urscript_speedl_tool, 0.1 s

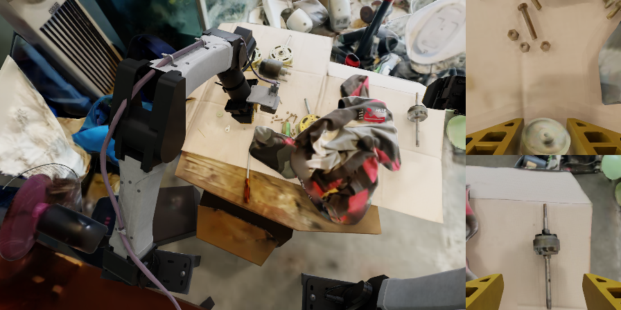R 433 471 308, 16 82 55, 96 -1 -28, 57. L 7 598 368, 32 94 -13, -32 -2 -95, 30. Camera 618, -7 92 38, 100 8 0

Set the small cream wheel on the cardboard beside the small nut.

speedl(in_tool([0.000, 0.000, 0.000, 0.00, 0.00, 0.00]), a=5) # right
rq_move(96) # right
speedl(in_tool([0.000, 0.000, 0.000, -0.02, -0.01, 0.00]), a=5) # left
rq_move(204) # left
